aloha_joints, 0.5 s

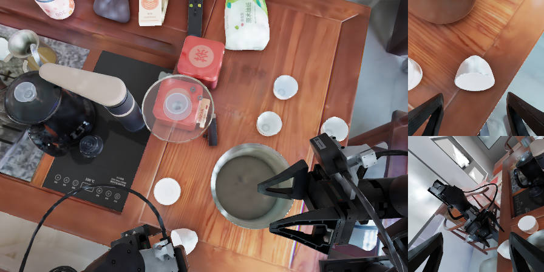R joints 25 59 18 40 -65 44, 163 -63 232, -1 100 -1, 70 0 -71, 73. L joints -60 44 22 -34 8 12, 88 114 70, 16 -54 -82, -96 -28 0, 71. Camera 173 38 630, 24 -2 -97, -6 -100 1
[-1.040, 0.774, 0.380, -0.589, 0.138, 0.206, 0.73, 0.444, 1.034, 0.317, 0.696, -1.134, 0.775, 0.74]

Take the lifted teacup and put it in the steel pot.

[-1.053, 0.871, 0.346, -0.465, 0.136, 0.203, 0.73, 0.444, 1.034, 0.317, 0.696, -1.133, 0.775, 0.73]
